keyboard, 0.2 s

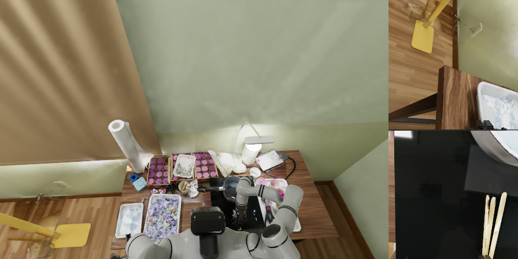R 217 1188 238, 1 93 -37, 98 6 17, 1. L -431 1249 198, -47 72 51, -5 -60 80, 5. Camera 1276, -2 78 63, 100 3 0

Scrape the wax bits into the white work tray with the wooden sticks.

R> z38 L> z27
